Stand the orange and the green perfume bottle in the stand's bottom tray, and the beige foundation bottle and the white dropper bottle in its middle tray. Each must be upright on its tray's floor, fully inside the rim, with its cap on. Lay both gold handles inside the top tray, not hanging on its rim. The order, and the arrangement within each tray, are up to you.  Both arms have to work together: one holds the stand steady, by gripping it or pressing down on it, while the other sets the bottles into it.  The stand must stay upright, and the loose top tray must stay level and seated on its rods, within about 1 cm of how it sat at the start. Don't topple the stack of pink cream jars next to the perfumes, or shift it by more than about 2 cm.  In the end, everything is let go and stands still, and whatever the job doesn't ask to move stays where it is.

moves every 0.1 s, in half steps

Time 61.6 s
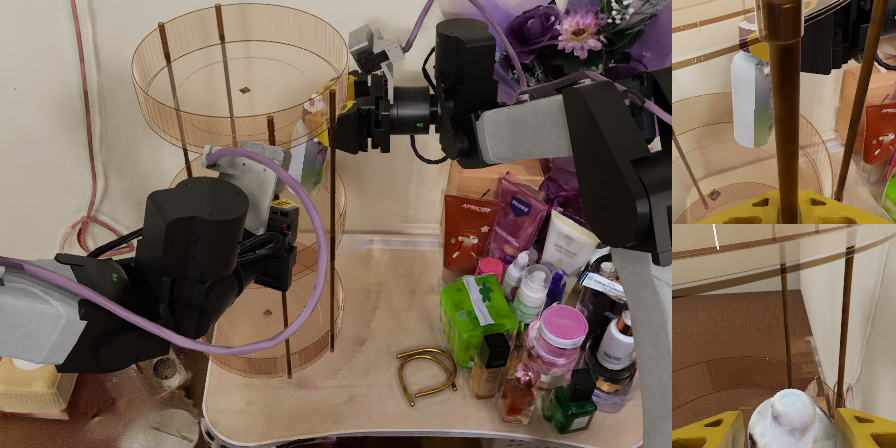C544 R495620417400504505505498600036 L488621379534525591593503464005

R501518484497496492500 L500516498
R501512486498496496500 L500516498
R501508488498496498517 L500516498
R501506490496498498517 L500516498
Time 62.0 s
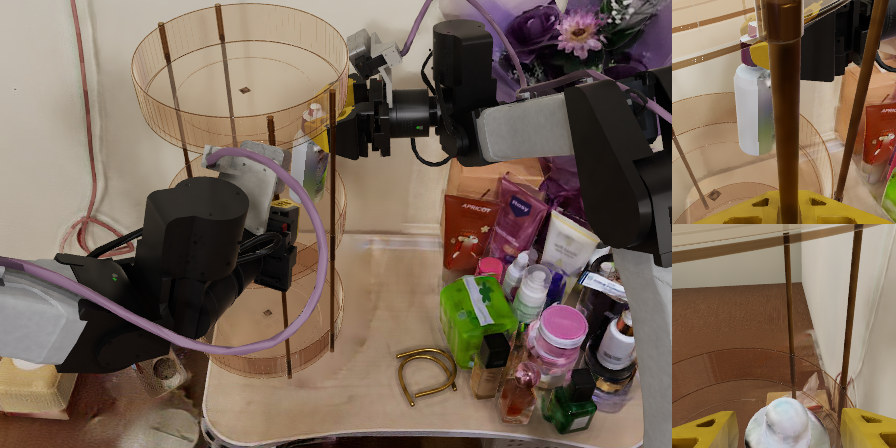C544 R494621417400506505504497600046 L488621379534525591593503464005

R501506490496498498512 L500516498
R501508490 L500516498
R501512490494498498500 L500516498
R501514490494498498500 L500516498
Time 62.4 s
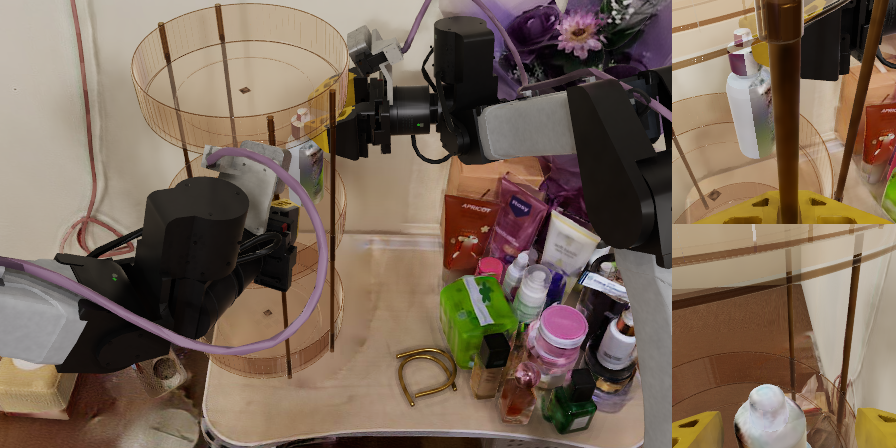C544 R495620416400506505504497600052 L488621379534525591593503464005

R528506500494510500500 L500516498
R555494508494522502500 L500516498
R574502494494534500500 L500516498
R587510483496544498500 L500516498
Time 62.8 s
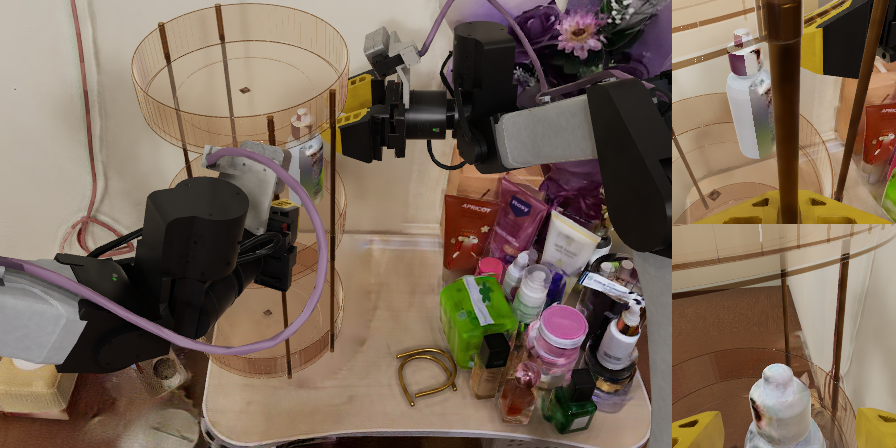C544 R501619414401506514514497599052 L489621379534525591593503464005

R565516485496536498500 L500516498
R553528484496528494500 L500516498
R549544484493524489500 L500516498
R558564473489526485500 L500516498
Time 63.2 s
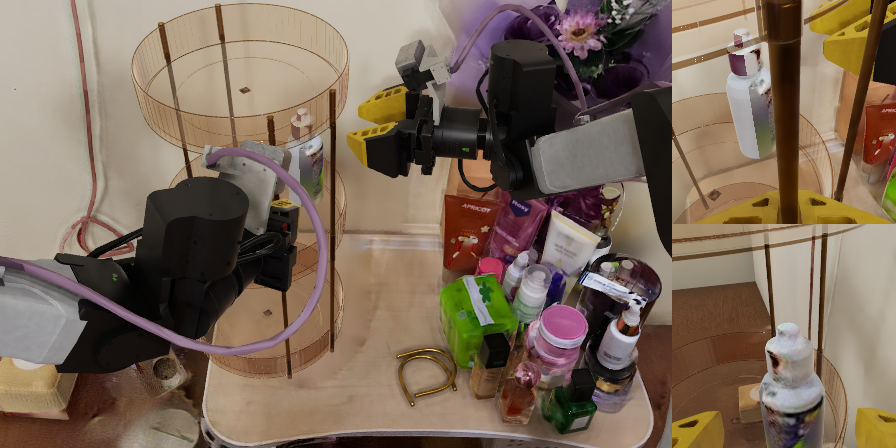C544 R509620409404508527527497596052 L489621379534525591593503464005

R562566471488526481500 L500516498
R568568467486524479500 L500516498
R571570460486522479500 L500516498
R575576454484520479500 L500516498
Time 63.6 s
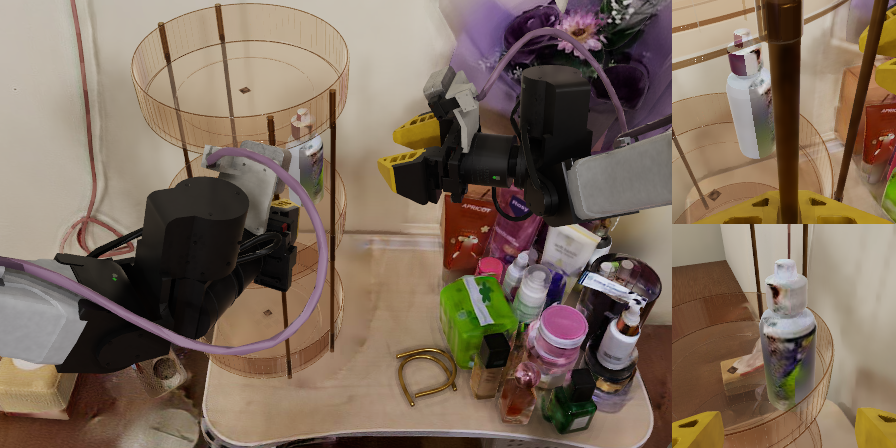C544 R519625403409516538538496593052 L489621379534525591593503464005

R557568465485516483500 L500516498
R555568464485514483506 L500516498
R559570457483512483506 L500516498
R570578446481514481500 L500516498
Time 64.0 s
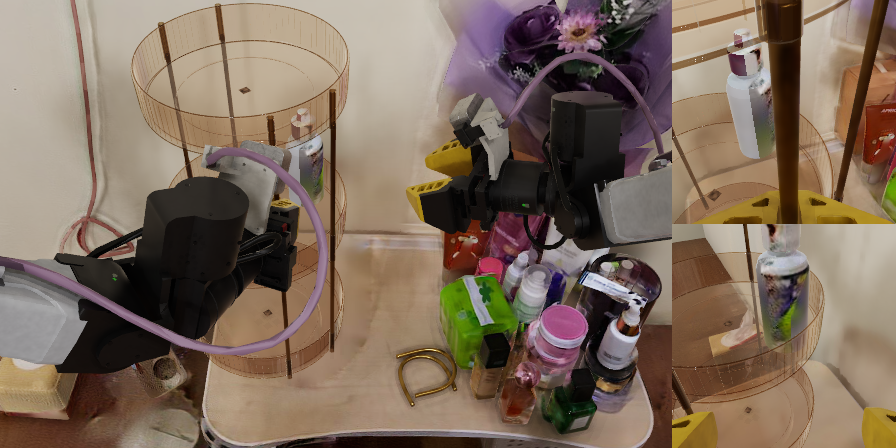C544 R528630398413523544544495590057 L489621379534525591593503464005

R555566458483510485500 L500516498
R553566454483510485500 L500516498
R556570449483508485500 L500516498
R567578439479510484500 L500516498
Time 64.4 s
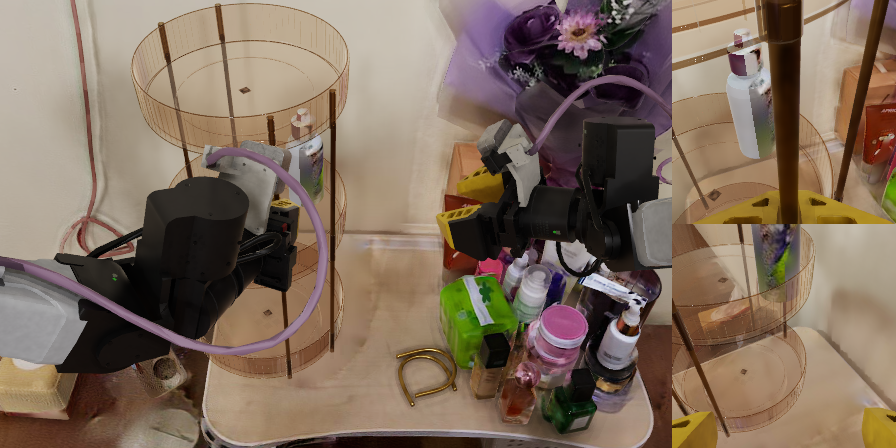C544 R537635392418530548549494587057 L489621379534525591593503464005

R550564450481506487500 L500516498
R548564446481504489500 L500516498
R551568438481502489500 L500516498
R563574427479502490500 L500516498
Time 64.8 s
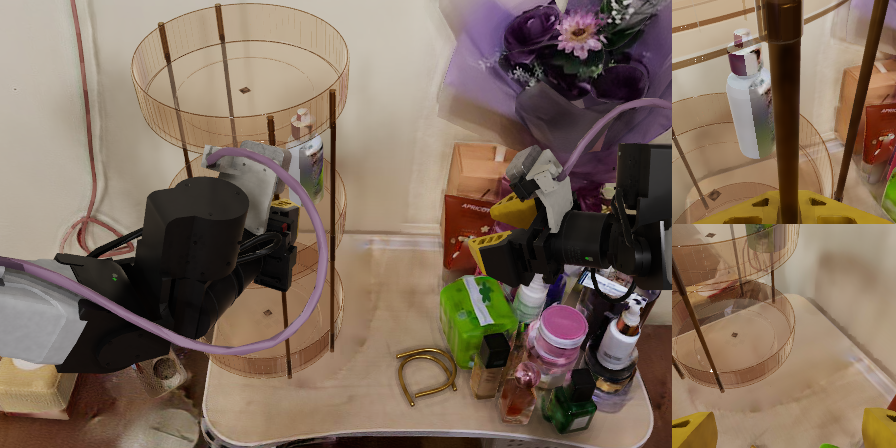C544 R546640387423537552554493584057 L489621379534525591593503464005

R541560439481498493500 L500516498
R535558435482496495506 L500516498
R539562429482496497506 L500516498
R552568420480500498500 L500516498
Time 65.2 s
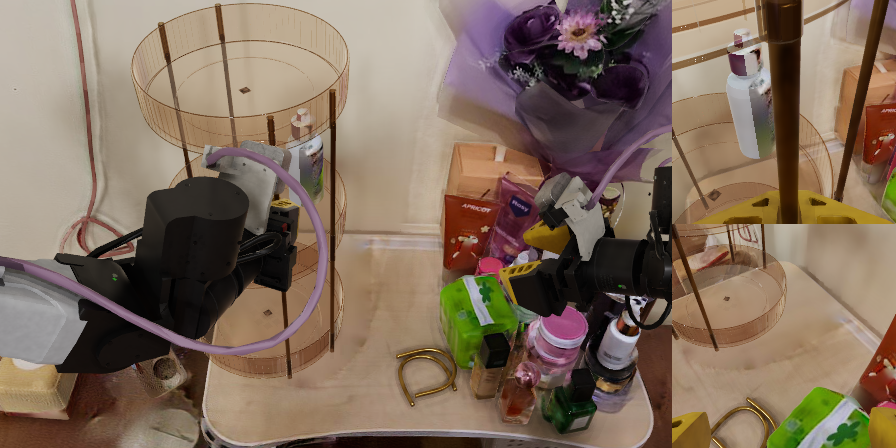C544 R555645381427542554556492582063 L489621379534525591593503464005

R535554433482498501500 L500516498
R529552432482496503500 L500516498
R530554427482496503500 L500516498
R542560417480500504500 L500516498
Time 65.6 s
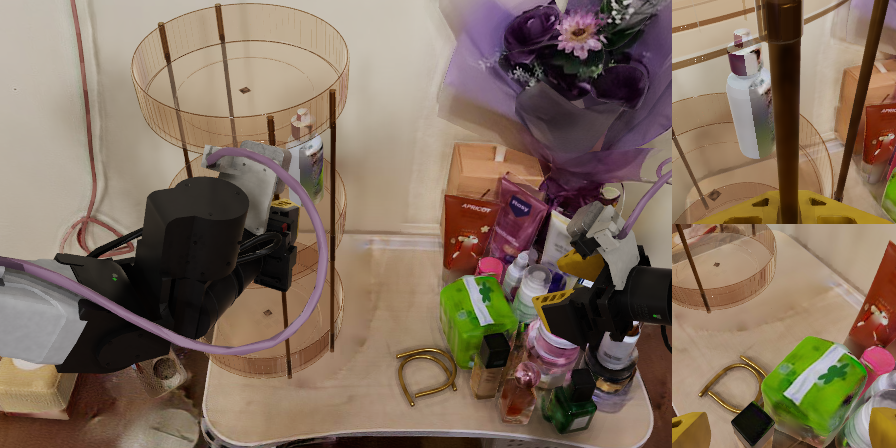C544 R565650375432547556559491580063 L489621379534525591593503464005

R543564410480500506505 L500516498
R535562409483498507505 L500516498
R531564407485496511500 L500516498
R506552421485494513500 L500516498
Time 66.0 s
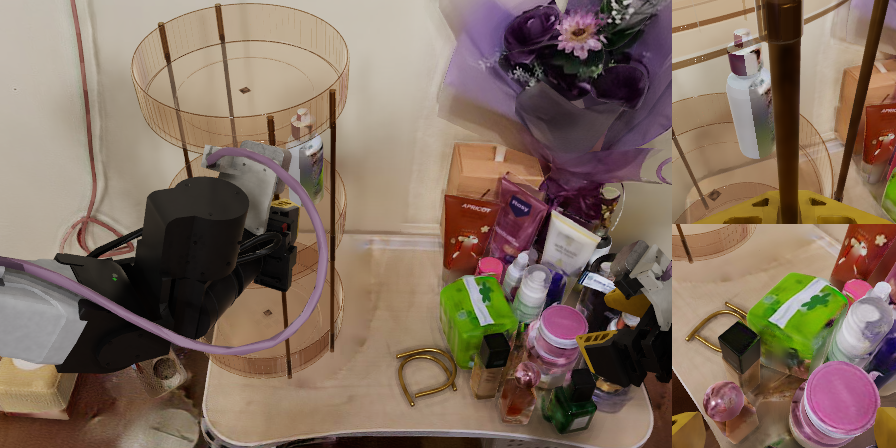C544 R577657367438552559563490577067 L489621379534525591593503464005

R507548429485496515500 L500516498
R515542437487500515500 L500516498
R535548437485510517500 L500516498
R522534448489506517500 L500516498
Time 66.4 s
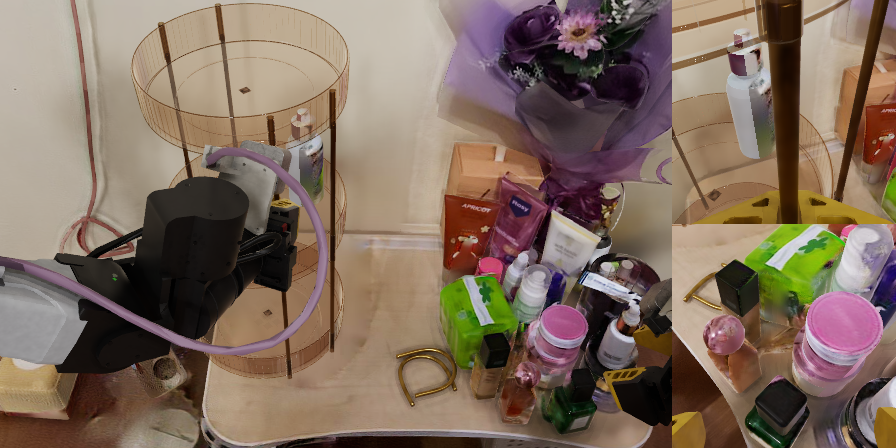C544 R585664360441554560567492574067 L489621379534525591593503464005

R506538447493510515500 L500516498
R497548442493514515500 L500516498
R493558436491520517500 L500516498
R478560454491516517500 L500516498
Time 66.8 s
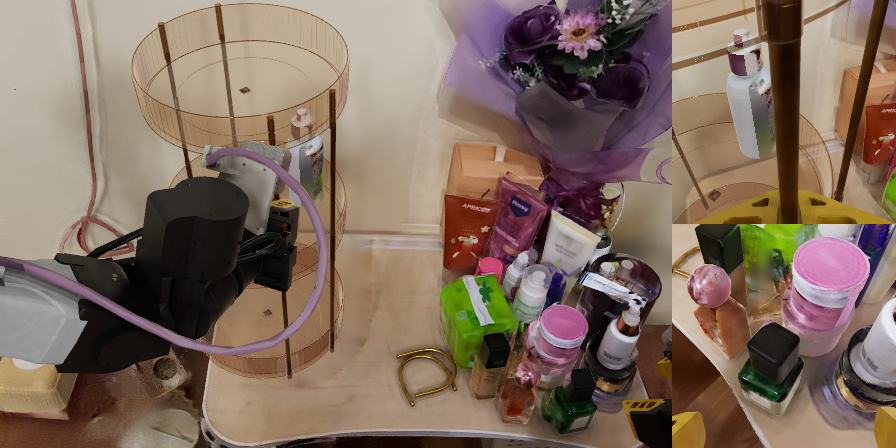C544 R590670354447553566574492567067 L489621379534525591593503464005

R468554476493510515500 L500516498
R465546491495506514500 L500516498
R470538498493506517500 L500516498
R474530500493506517500 L500516498
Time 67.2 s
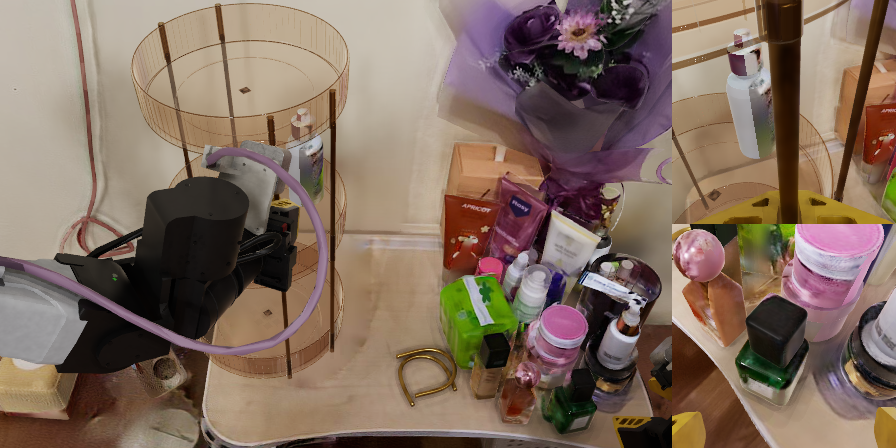C544 R589677354449554567575490565067 L489621379534525591593503464005

R474524498493504519500 L500516498
R471522494492504521500 L500516498
R467522493490504521500 L500516498
R465520493490504521500 L500516498
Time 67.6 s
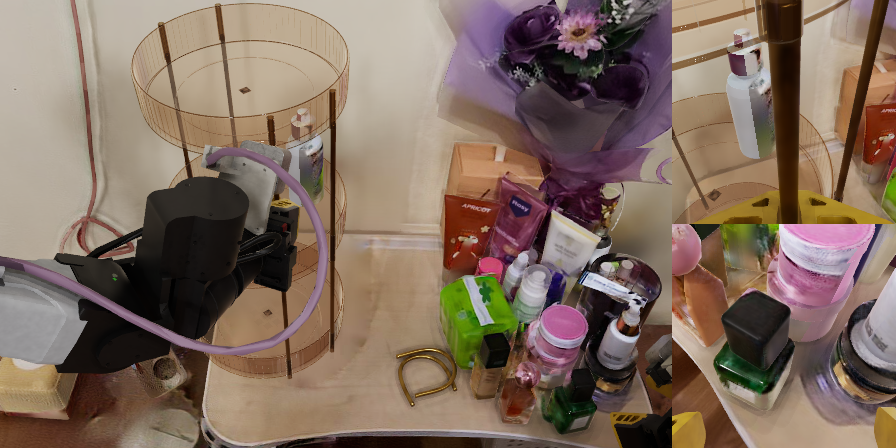C544 R590679357450554568575488565067 L489621379534525591593503464005

R465520489490504523500 L500516498
R465518483488504523500 L500516498
R464514479488504523500 L500516498
R464510477490502523500 L500516498
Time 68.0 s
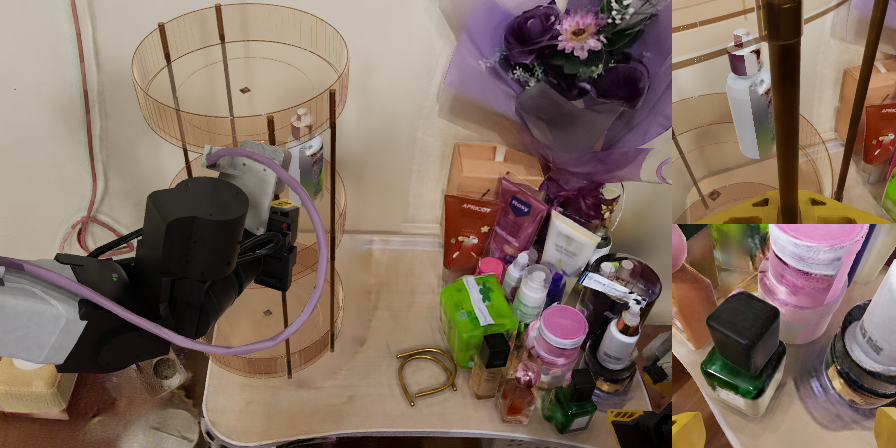C544 R590680358451553569576487564067 L489621379534525591593503464005

R462510475488502523500 L500516498
R462510473488502523500 L500516498
R462510473488502523500 L500516498
R460510473488500523500 L500516498
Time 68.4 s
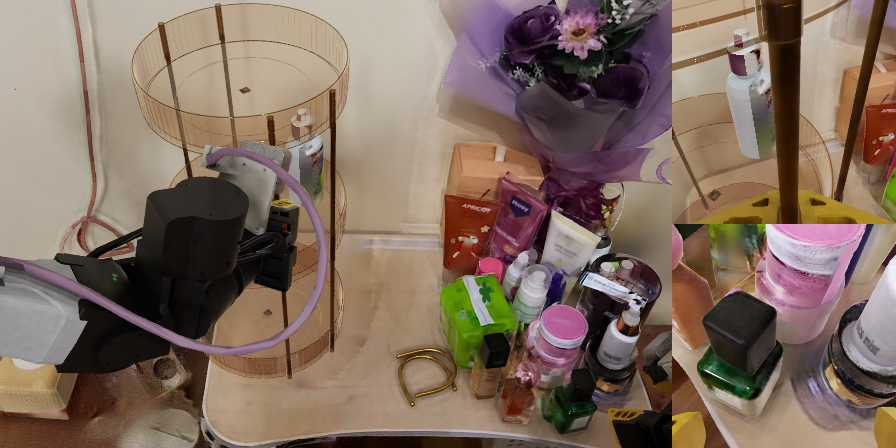C544 R590680359452553569576487563067 L489621379534525591593503464005

R460510473488500523500 L500516498
R460510471488500523500 L500516498
R460510471488500523500 L500516498
R460510473488500523500 L500516498
R460510471486500525500 L500516498
R460510471488502525500 L500516498
R460510473488500523500 L500516498
R460510473488500523500 L500516498
R460510473488500523500 L500516498
R460510473488500523500 L500516498
R460510473488500523500 L500516498
R460510473488500523500 L500516498
R460510473488500523500 L500516498
R464506475488500521500 L500516498
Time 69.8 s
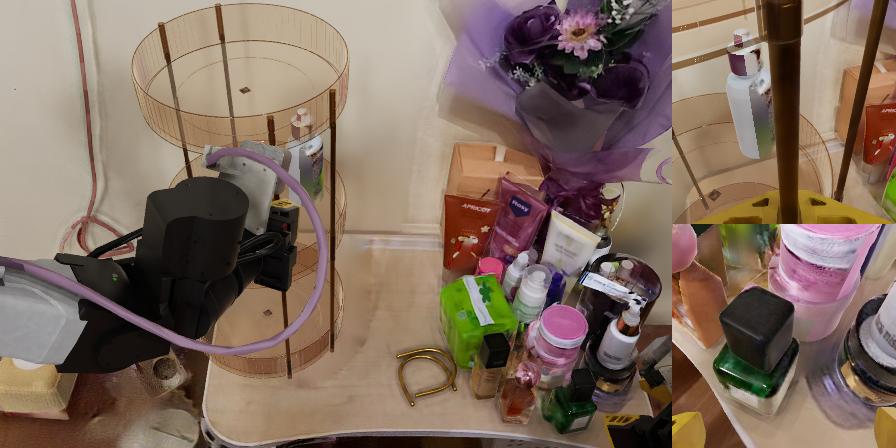C544 R588682357449554568576492564067 L489621379534525591593503464005

R475502482491502517500 L500516498
R485496491497502512500 L500516498
R490496495499502508500 L500516498
R492496497501500508500 L500516498
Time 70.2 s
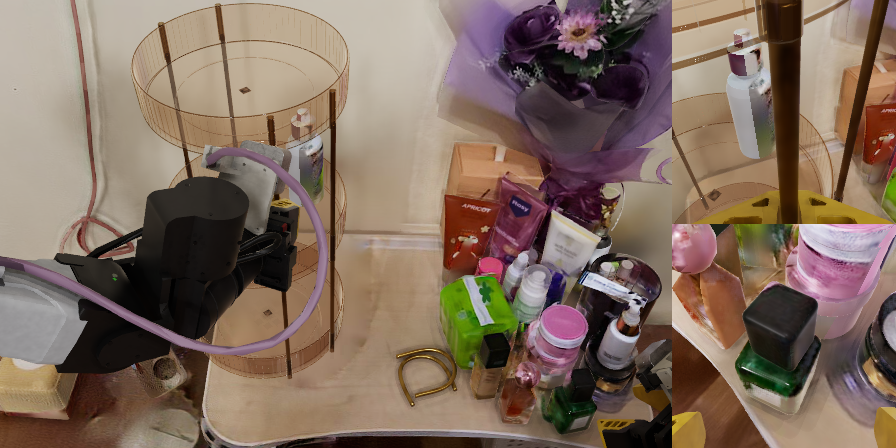C544 R586682355448554566577496564067 L489621379534525591593503464005

R492496497501500508500 L500516498
R492496499501500508500 L500516498
R494496500500500506500 L500516498
R496494500 L500516498
R496494500 L500516498
R489502513509498511505 L500516498
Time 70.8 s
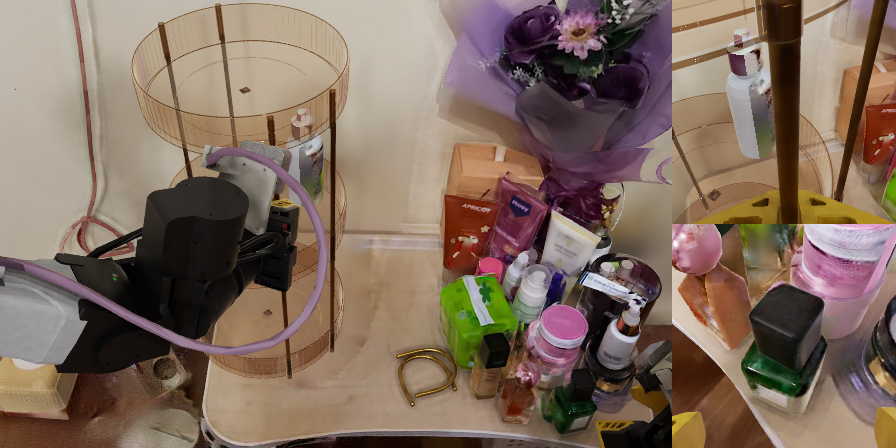C544 R585682355447553566577497564068 L489621379534525591593503464005

R482508527517498517505 L500516498
R474512524517496515500 L500516496
R475506520517498507500 L500516498
R485498519516500501500 L500516498
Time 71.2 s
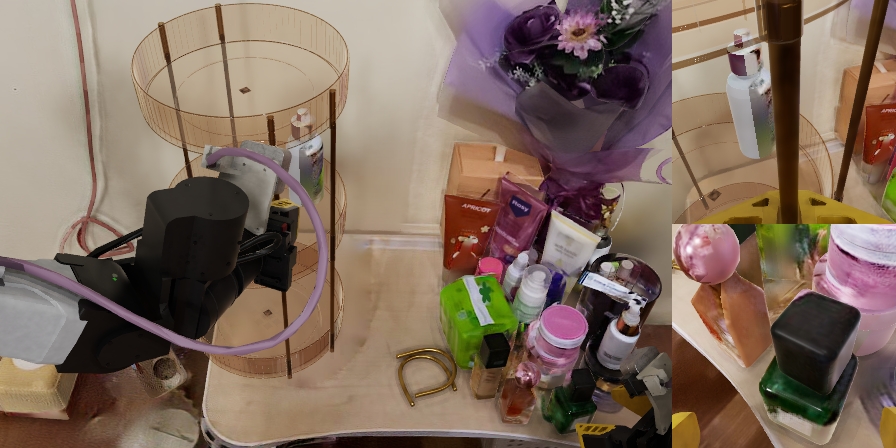C544 R580686356442547566575501566071 L489621379534525591593503464005

R491498519514502501500 L500516498
R495500518510504501500 L500516498
R499502518508504499500 L500516498
R499502518506504500500 L500516498
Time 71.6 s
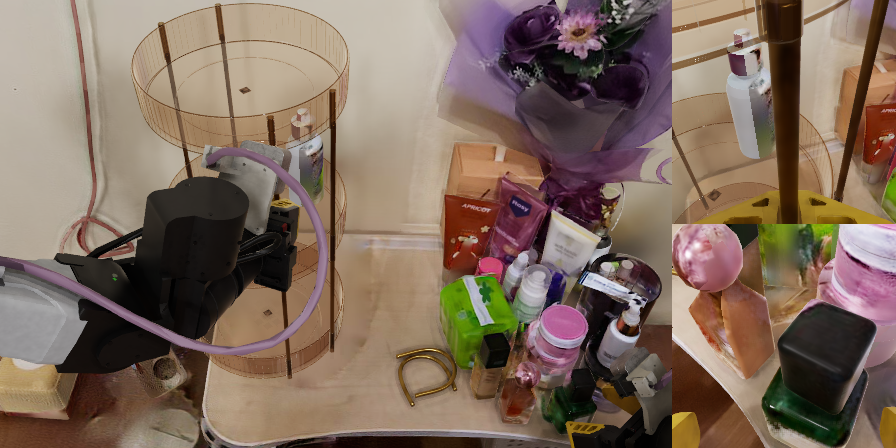C544 R579687358442546567575499566071 L489621379534525591593503464005

R501502516504506500500 L500516496
R501504514504506498500 L500516498
R501504514502506498500 L500516498
R503506514502506498500 L500516498
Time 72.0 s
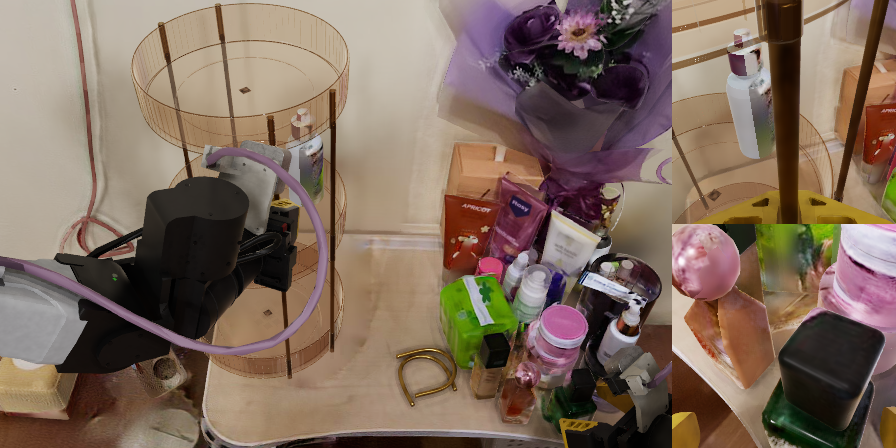C544 R577688359442544568576500565071 L489621379534525591593503464005

R505506514502506496500 L500516498
R505506514502506496500 L500516498
R503506512502506496500 L500516498
R503506514502506496500 L500516498
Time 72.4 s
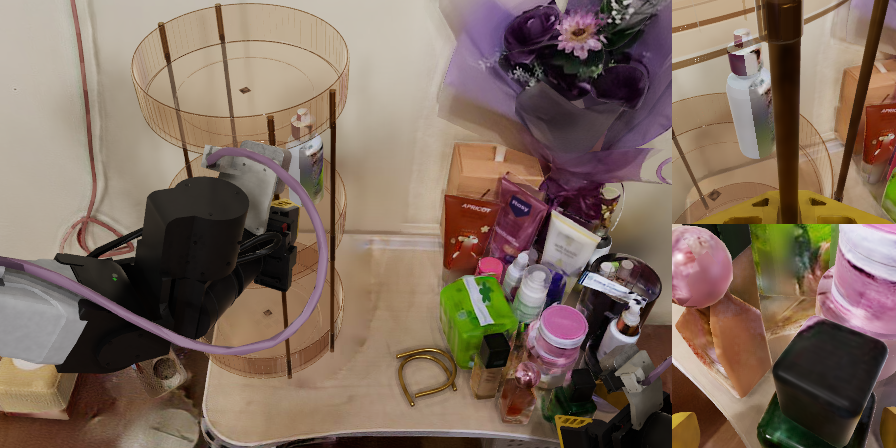C544 R576689361443544569577500564071 L489621379534525591593503464005

R505506514502506496500 L500516498
R505506514502506494500 L500516498
R505506514502506494500 L500516498
R505506514502506496500 L500516498
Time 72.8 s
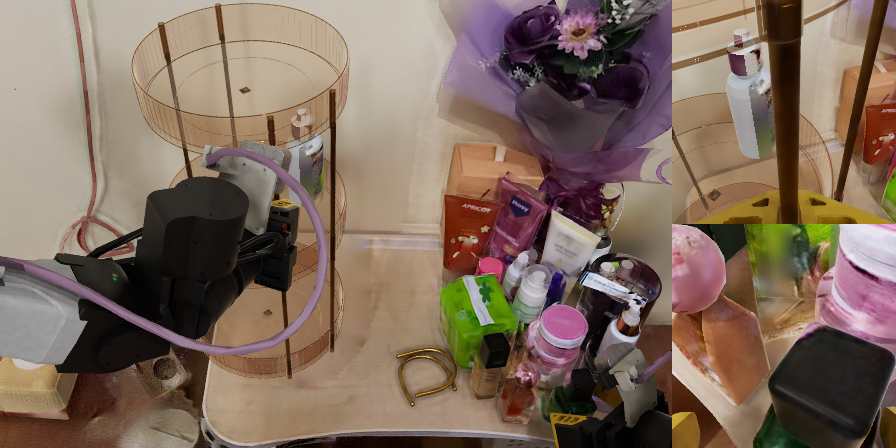C544 R576690362443544570577500563071 L489621379534525591593503464005

R505506516502506496500 L500516498
R505506516502506496500 L500516498
R505506518504506496500 L500516498
R512508519502506494500 L500516498
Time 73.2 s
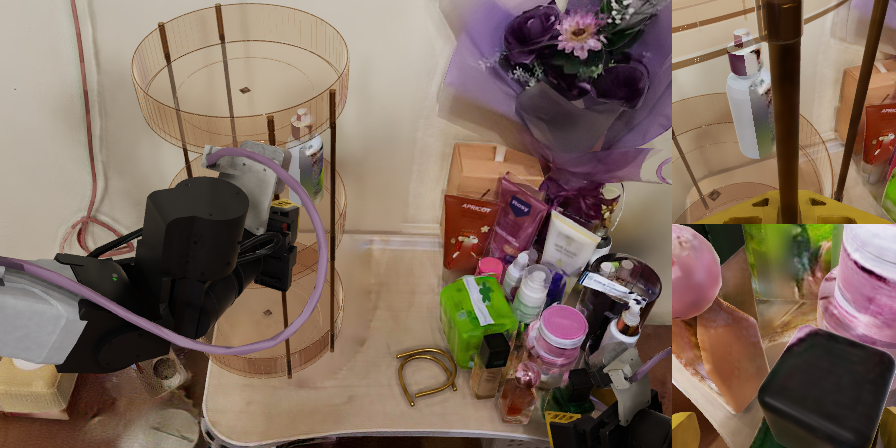C544 R575691363443544570578501563071 L489621379534525591593503464005

R518508523502508494500 L500516498
R520506523504506494500 L500516498
R517504517504506494500 L500516498
R513504509502504494494 L500516498
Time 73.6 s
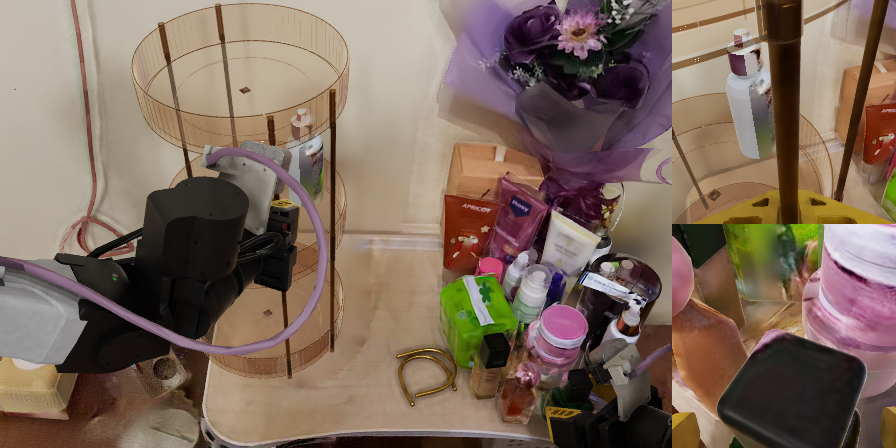C544 R576691365444544571579500562070 L489621379534525591593503464005

R511502507502504494494 L500516498
R511502507502504494489 L500516496
R511502507502504494489 L500516498
R511502507502504496489 L500516498
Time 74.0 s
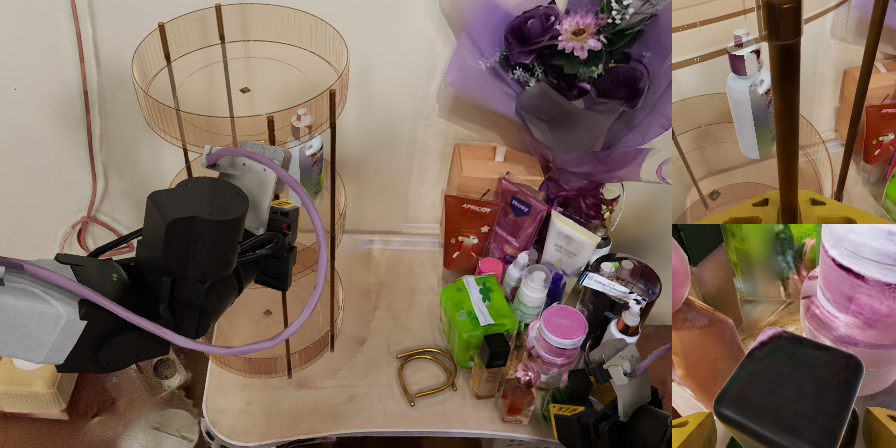C544 R576692365445544571579500561056 L489621379534525591593503464005

R509500507504502496489 L500516498
R509500507504502496489 L500516498
R509500507504502496489 L500516498
R509500507504502494494 L500516498
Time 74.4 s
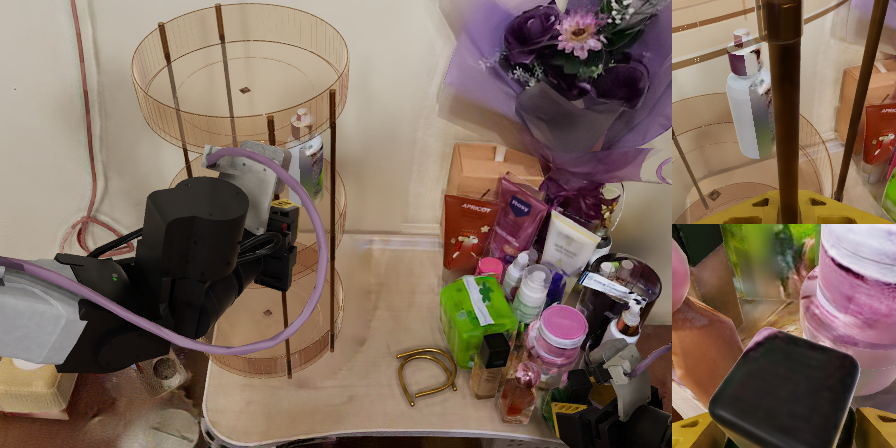C544 R576692365445544571579500561051 L489621379534525591593503464005

R509500507504502494494 L500516498
R499482492504496496494 L500516498
R490462475504490496504 L500516498
R496450478504488498500 L500516498
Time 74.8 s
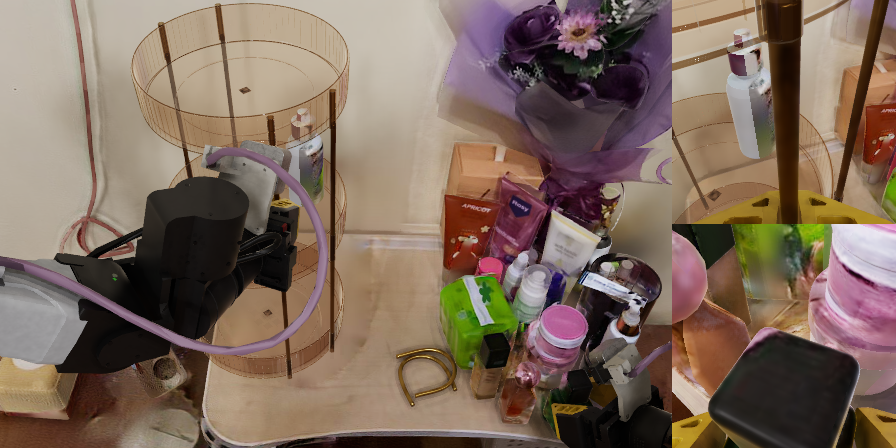C544 R575689364444545570578499563051 L489621379534525591593503464005

R503446490506486500500 L500516498
R503454492504484504500 L500516498
R493460483499482508500 L500516498
R484456477497480508500 L500516496
